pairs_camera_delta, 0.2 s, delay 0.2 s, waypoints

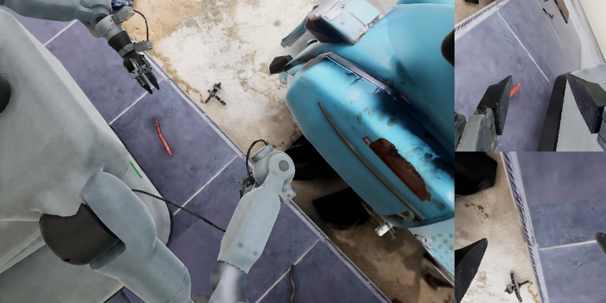R 95 69 1153, -7 8 99, -81 57 -10, 100. L -233 -199 1135, 56 81 20, -23 38 -90, 54. Camera 1415, 0 -20 -98

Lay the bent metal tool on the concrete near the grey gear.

R: position x=+23 y=+59 z=-24 rotation rx=-6.2 ry=+1.7 rz=+5.7 grip=+1 | L: position x=+0 y=+0 z=+0 rotation rx=+0.2 ry=+0.1 rz=-0.2 grip=+1
